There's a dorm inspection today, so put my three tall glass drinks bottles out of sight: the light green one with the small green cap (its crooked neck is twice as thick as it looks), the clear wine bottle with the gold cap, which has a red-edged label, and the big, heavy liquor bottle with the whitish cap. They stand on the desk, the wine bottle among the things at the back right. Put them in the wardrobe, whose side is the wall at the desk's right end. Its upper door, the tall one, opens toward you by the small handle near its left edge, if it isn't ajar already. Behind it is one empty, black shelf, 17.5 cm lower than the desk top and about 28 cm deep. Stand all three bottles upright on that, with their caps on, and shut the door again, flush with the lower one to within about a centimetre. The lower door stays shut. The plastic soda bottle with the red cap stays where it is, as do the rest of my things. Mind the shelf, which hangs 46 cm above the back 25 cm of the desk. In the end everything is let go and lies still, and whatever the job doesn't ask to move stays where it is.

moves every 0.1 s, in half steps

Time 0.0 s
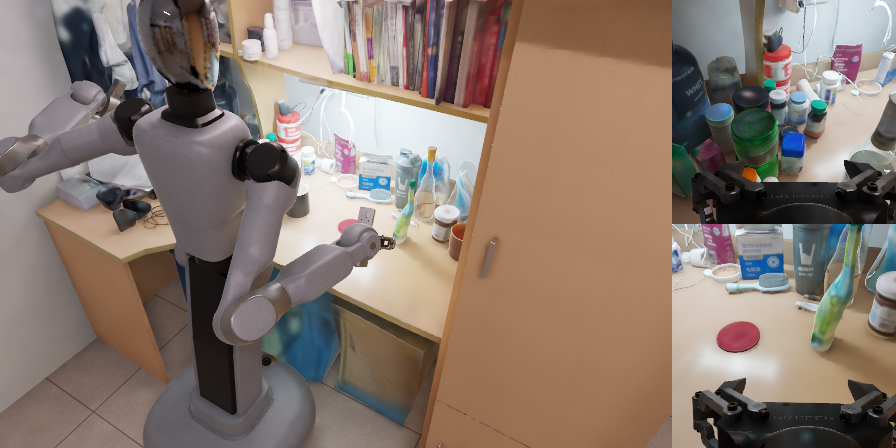C538 R525741538521560577596502473103e444696418 L356703644565559548560499420102e286668521

R508488472506508497500
R516478445509516495500
R516480433507520495500e431434482
R514478435509520495500e442424479
R514480431507520495500
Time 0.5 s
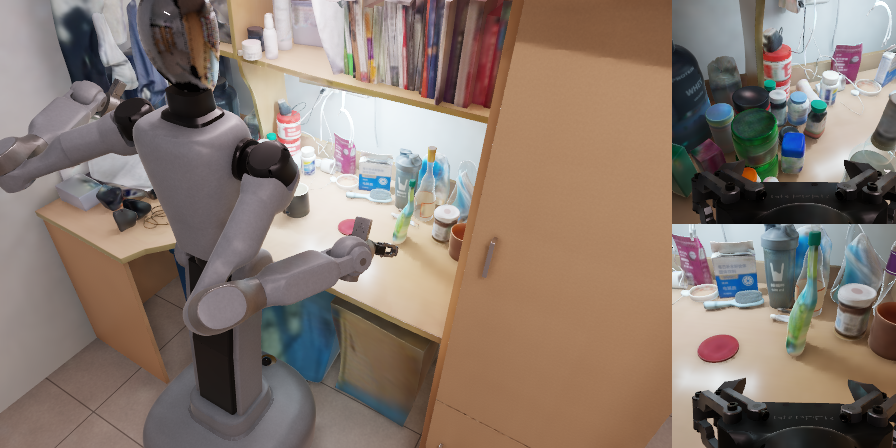C538 R529735526535552578591500459103e431685416 L356703644565559548560499420102e286668521

R517480429507520495500
R518476431509520493500e447434498
R519478428509522493500e456424493
R515486425506520497500
R517484427507522495491
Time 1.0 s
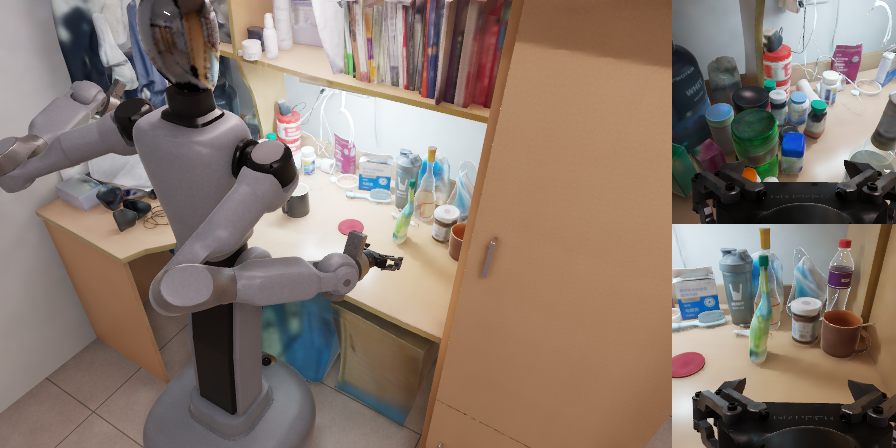C538 R534728509552542575583499444101e418671418 L356703644565559548560499420102e286668521

R521482426507524493491e466444505
R521484428507524495494e490422487
R515492429504522497487
R518494431504522497488
R522490430505522495491e503440491
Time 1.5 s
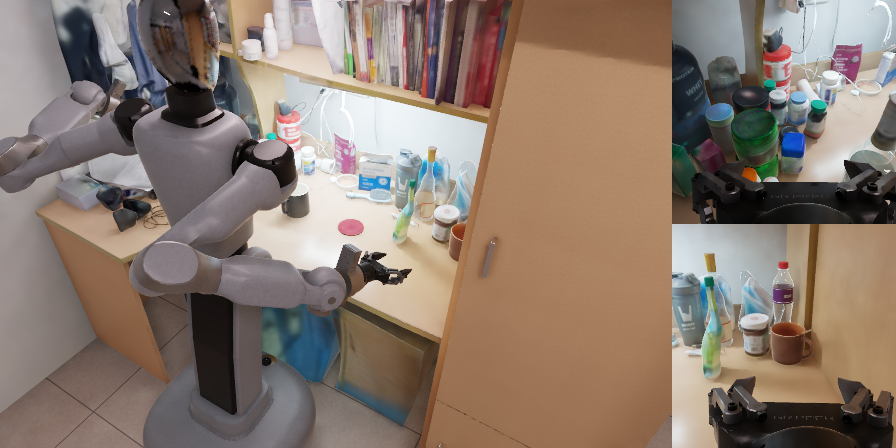C538 R540723492569533564568499427084e413658418 L356703644565559548560499420102e286668521

R521492428503524495481e509442491
R520496430501524496483
R520494434503524495489
R512498458504514497500e517464489
R509500464502512500483e524462484
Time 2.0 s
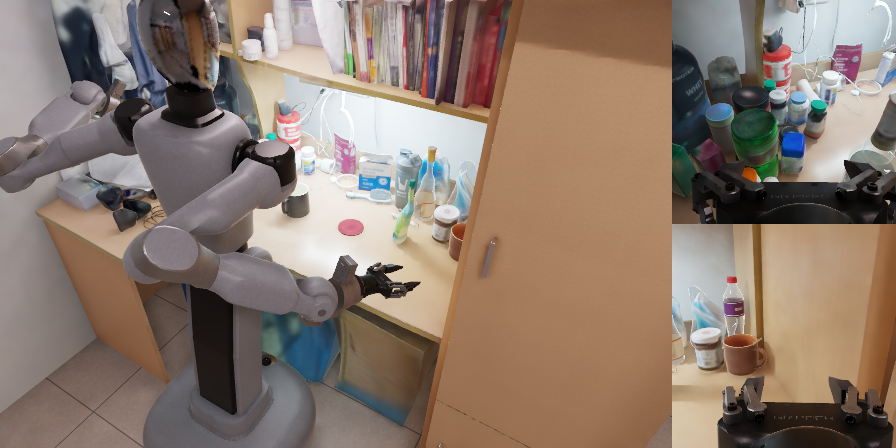C538 R545720477581527551554499416064e414648416 L356703644565559548560499420102e286668521

R512500462500514500483
R512498462502512498488
R511496466502510498500e521472489
R510496472502510498500e530464483
R503504483500506500500
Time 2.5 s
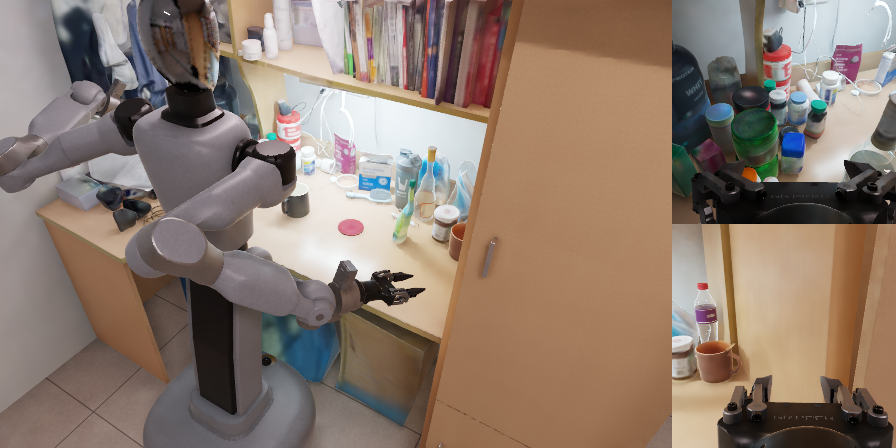C538 R548719469587525543545499411050e418642414 L356703644565559548560499420102e286668521

R502502486500506500500
R502500488e513484494
R502498490500504500495e515484494
R503502491500502500495
R503500491502504500500
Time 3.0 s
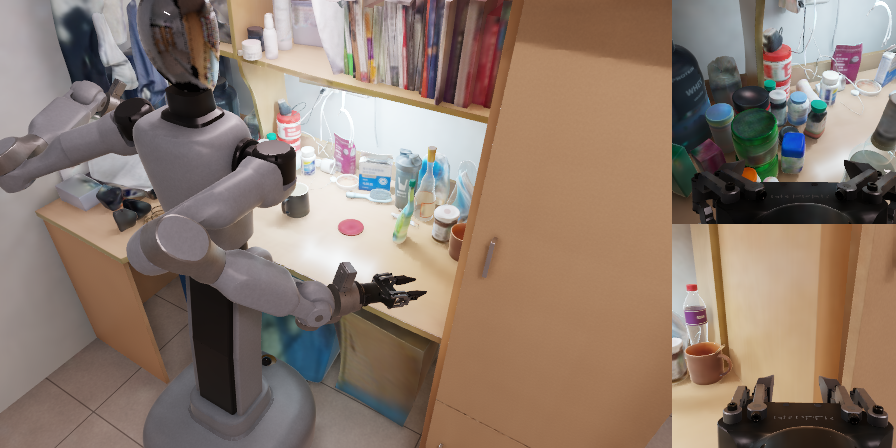C538 R549719466588524540542499409046e419640414 L356703644565559548560499420102e286668521

R504500489
R502500490
R501500494
hold
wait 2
R514468472500492498500
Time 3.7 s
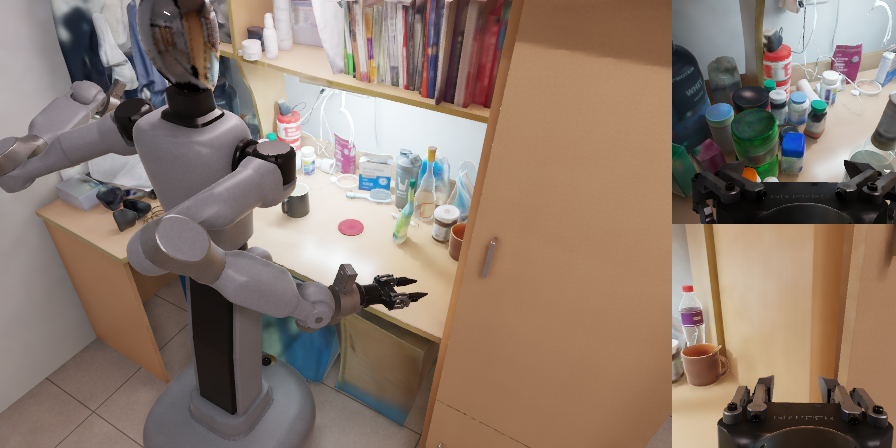C538 R550718464588523541542501409046e420640414 L356703644565559548560499420102e286668521

R526440447501480496500
R533428428497474494500
R535428424497474496500e506502497
R539426423497476496500e501532494
R544416420501478492500
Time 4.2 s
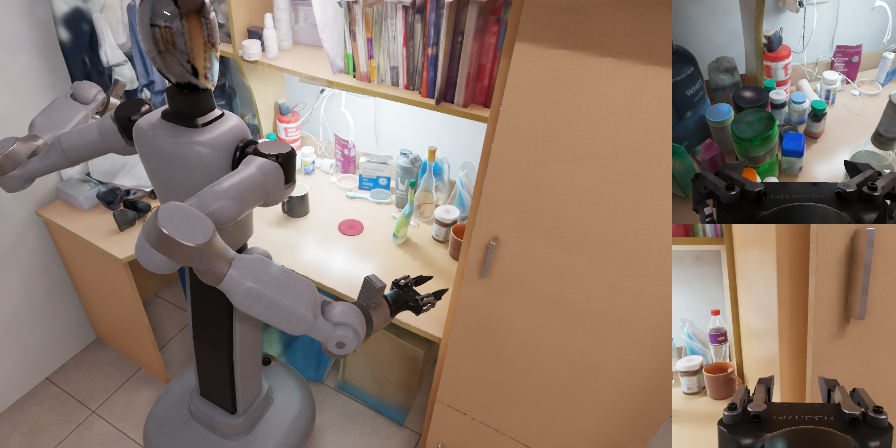C538 R557699449577520561562501422046e426637411 L356703644565559548560499420102e286668521

R555422435501474494500
R564426446499470496500e576546466
R573430460497470496491e588562466
R580426467501474494491
R563454490501484496493
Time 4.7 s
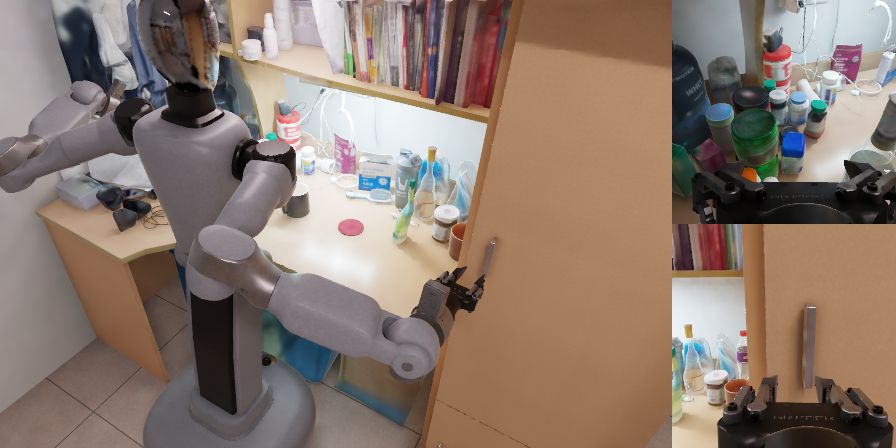C538 R572681440559517579580500441038e445644404 L356703644565559548560499420102e286668521

R543480505500494498500e541542492
R525494520e514552498
R524490527
R521496531
R519500531
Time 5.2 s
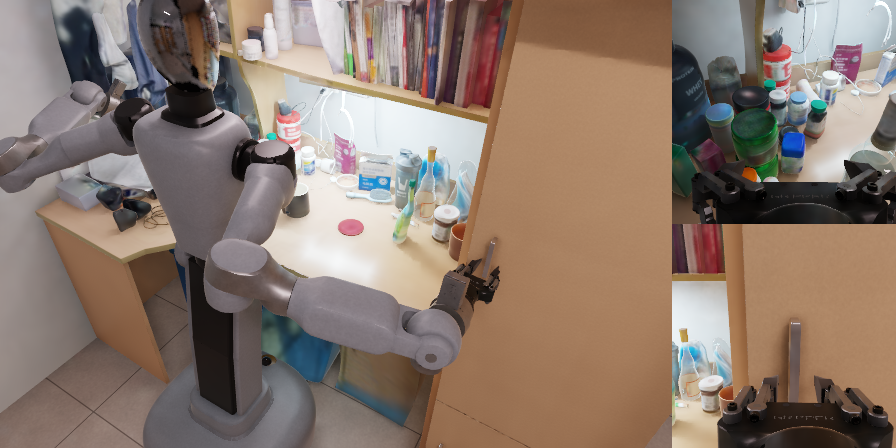C538 R579680444558517580581499442037e451650403 L356703644565559548560499420102e286668521

R509500521500498500464e506528501
R502500510500498500464e502528502
R503494504502500498476
R502496500502500500490
R502496500502500500490
R502496500502500500490
R493496483
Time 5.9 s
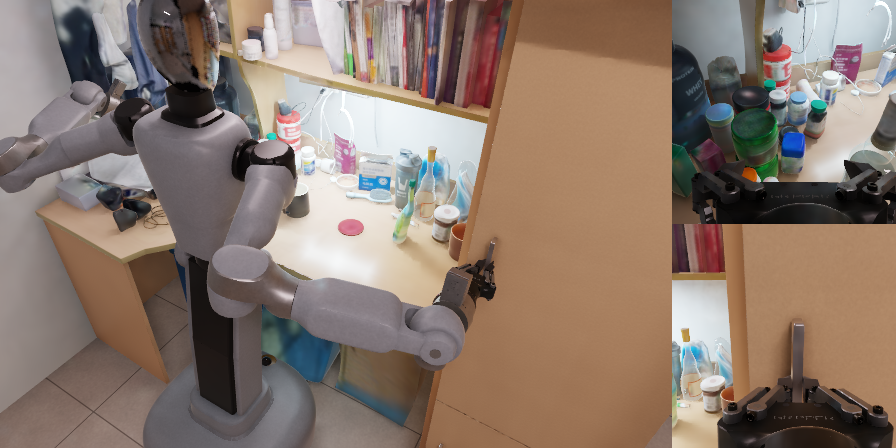C538 R580680446556517581582500443011e451654403 L356703644565559548560499420102e286668521

R482498464
R479498453500504498490
R478498449e476518504
R478498449e481520505
R480498446500506500490
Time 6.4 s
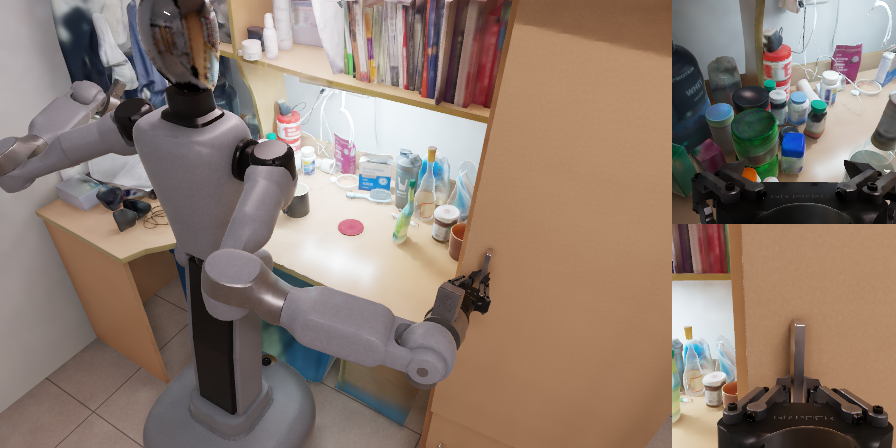C538 R575680436557517580581499442014e448656404 L356703644565559548560499420102e286668521

R482498446500508500490
R484498448500508500490
R490498463
R493498467
R493500469500506500490
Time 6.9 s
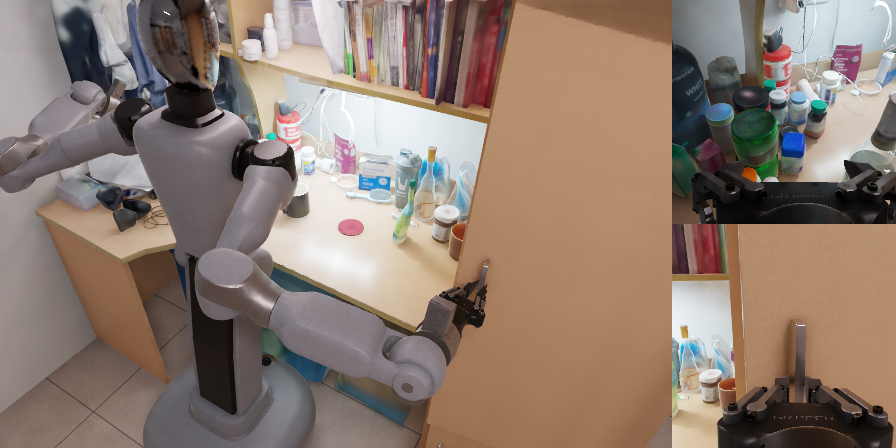C538 R571680428560517578580500439016e446656404 L356703644565559548560499420102e286668521

R493500467500506500490
R493498471500506500490
R497500478
R499500480
R497500480
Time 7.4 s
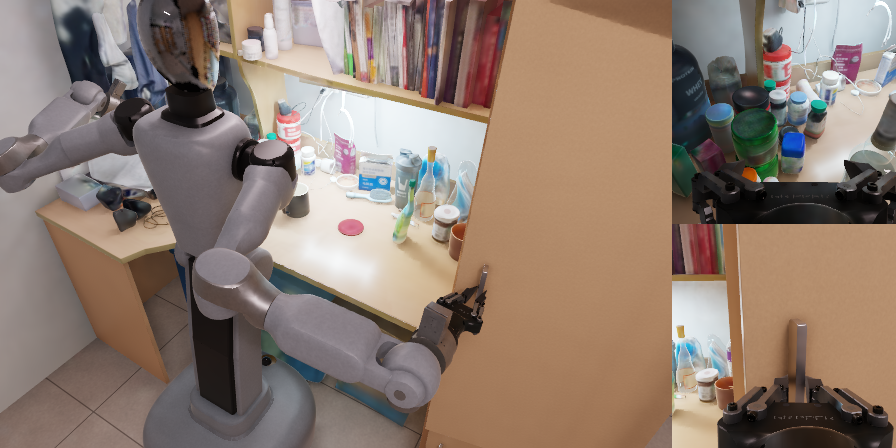C538 R570680424561516577578500438017e444656404 L356703644565559548560499420102e286668521

R497500478498504500490
R499500480
R497500478498506500490
R497500480
R500500484
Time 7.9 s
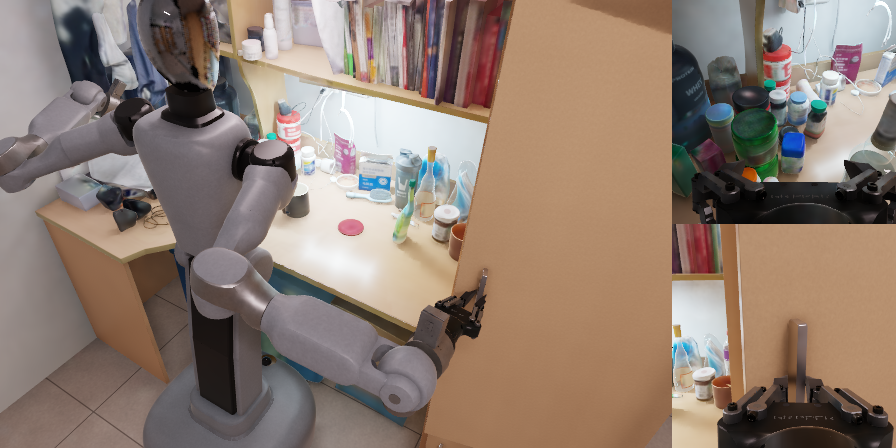C538 R569680422563517576577500437018e444656405 L356703644565559548560499420102e286668521

R500500490
R500500490
R500500490
R500500490
R501500492
R501500494
R501500496
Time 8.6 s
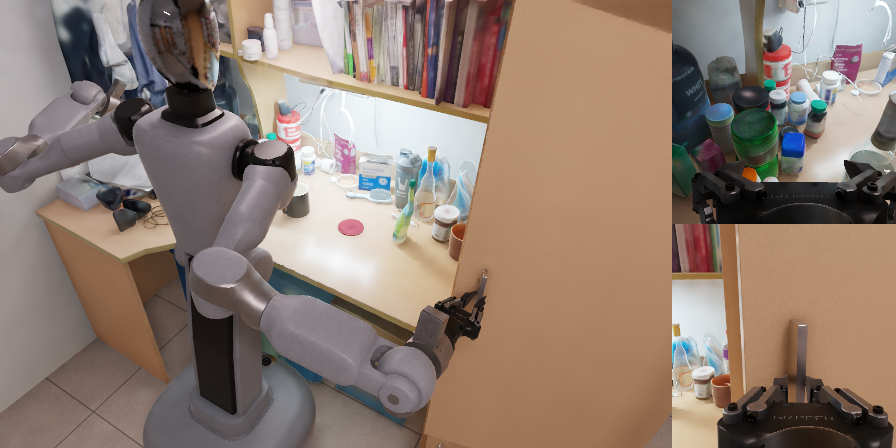C538 R569680421563517576577499436018e443656405 L356703644565559548560499420102e286668521

R501500496
R502500498
R502500498
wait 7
R502500498500500500518
R502500500500500500518
R502500502500500500515
R496500513
R496502513
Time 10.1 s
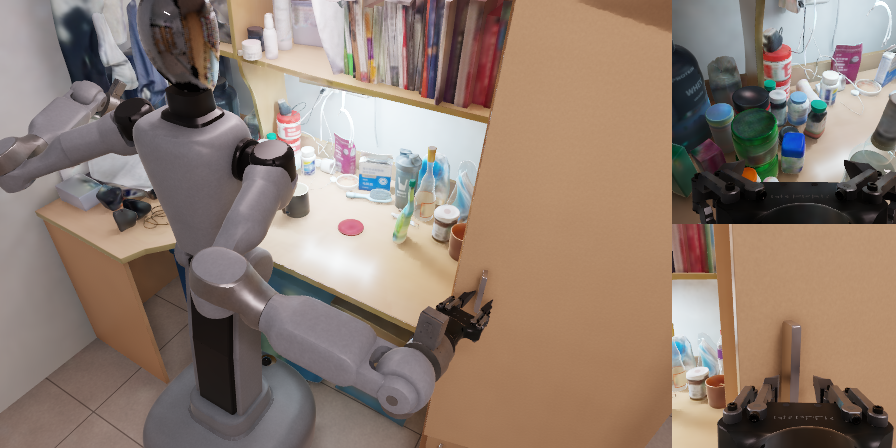C538 R570679420564517575576499435035e443656405 L356703644565559548560499420102e286668521

R497502509
R499502506
R474506488500502502500
R451510469498506502500
R445512458498510502500
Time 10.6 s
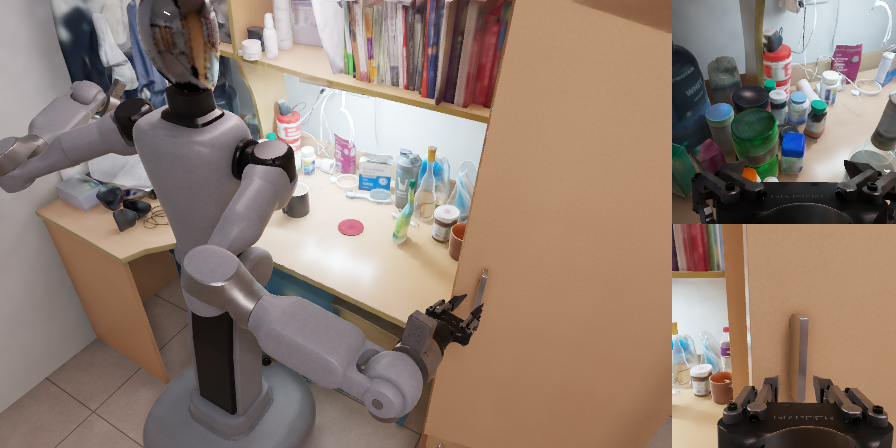C538 R563680416566518573575499433035e438656406 L356703644565559548560499420102e286668521

R449528486500508500485
R449544512500508500485
R449550522502510500490
R451548526502508500485
R452550528502508500487
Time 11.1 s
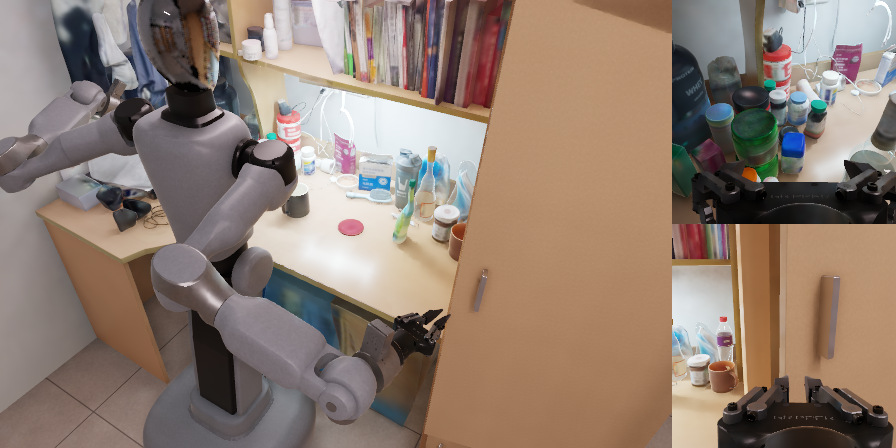C538 R551691419571518568569499428012e423659412 L356703644565559548560499420102e286668521

R454550527502508498492
R469552535500512500492e446494531
R487556545500516502494e455474525
R488554550499514504500
R498552551499516506500
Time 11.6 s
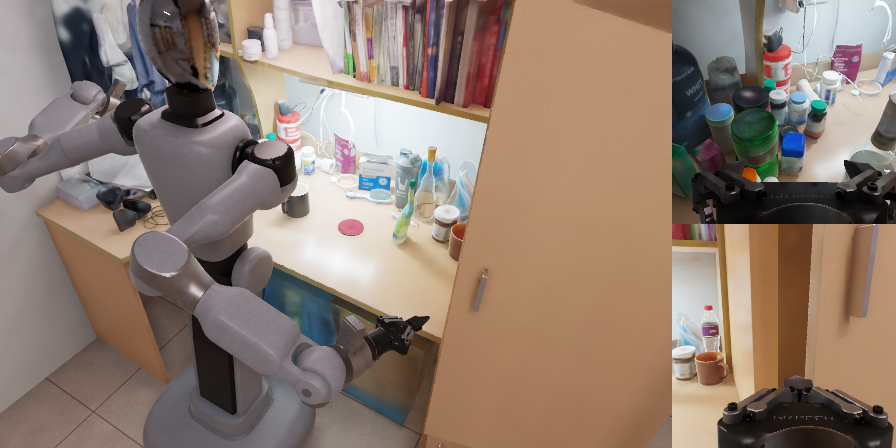C538 R547704428580519557558499419000e413655418 L356703644565559548560499420102e286668521

R508552553499518506500
R511552559499516506500
R519552548497520509500
R533548533497528509500
R544538509499530508500e519490489
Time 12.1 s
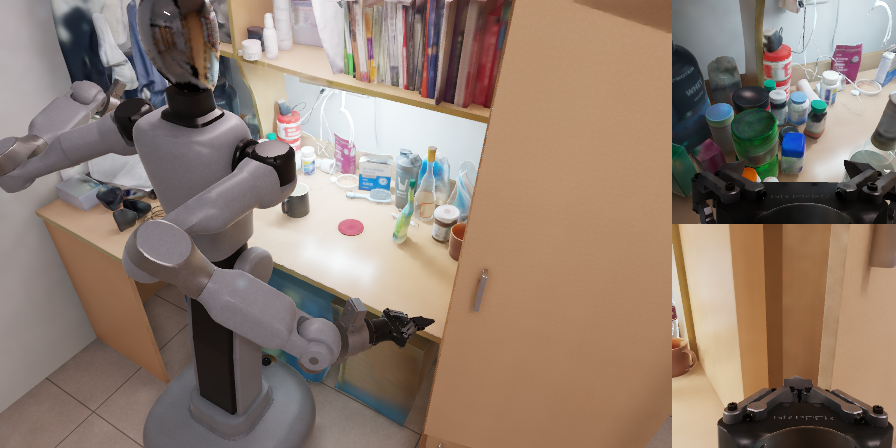C538 R554717436589526537538499408000e413648417 L356703644565559548560499420102e286668521

R551526490499532508500e529490481
R553524474498532510500
R552522470497530509500
R500500500500500500500
R500500500500500500500
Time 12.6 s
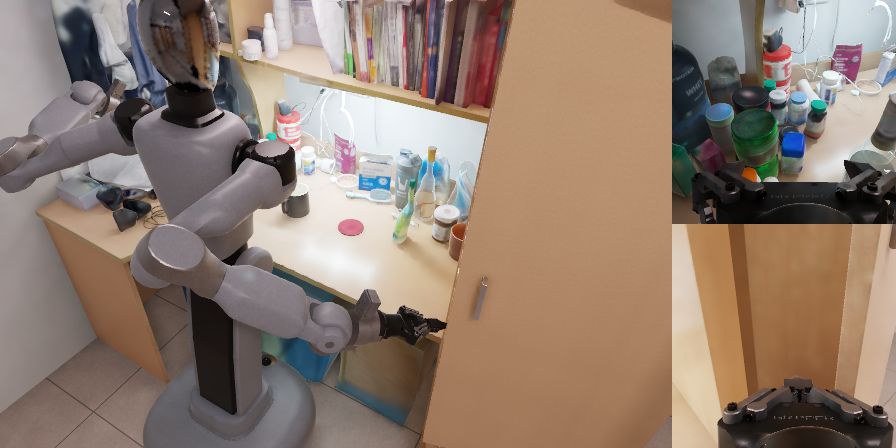C538 R561721434592531523524500403000e417648414 L356703644565559548560499420102e286668521

R500516472497510505500
R506504499
hold
hold
hold
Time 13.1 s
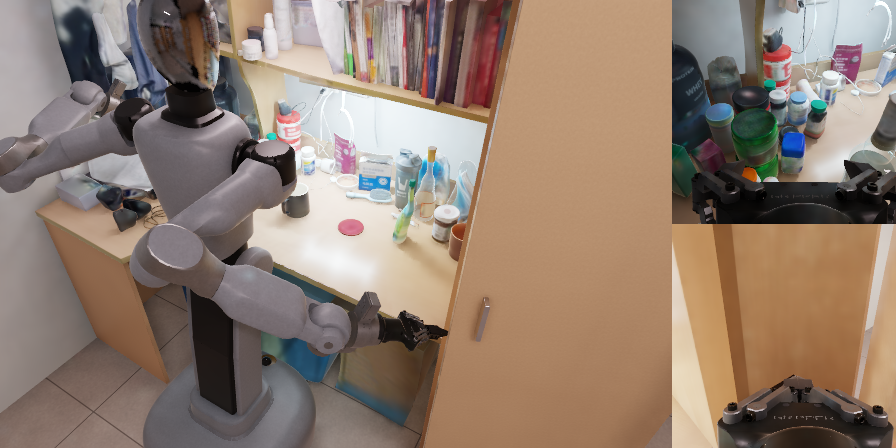C538 R561722431593532520521500402000e417648414 L356703644565559548560499420102e286668521

hold
hold
hold
hold
hold
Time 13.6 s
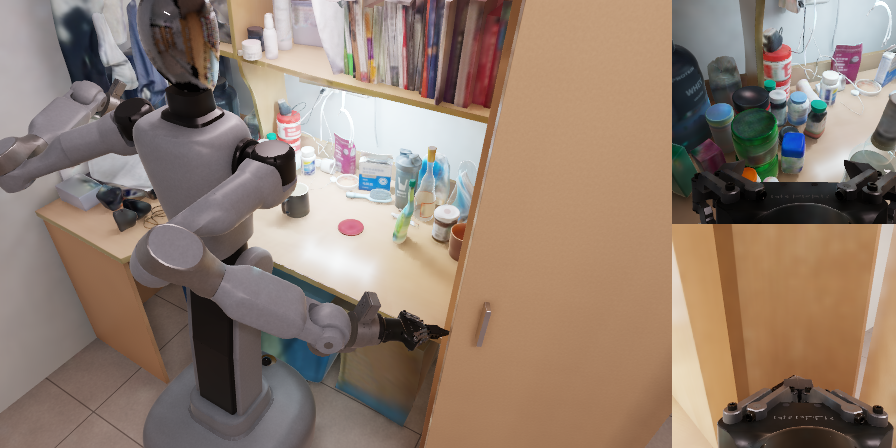C538 R561722432593532520521500402000e418648414 L356703644565559548560499420102e286668521

hold
R522514483498514502500
R543528465499530504500
R534520485501520504500
R507510483500506502500e522486488
R492508461498504502500e515470492
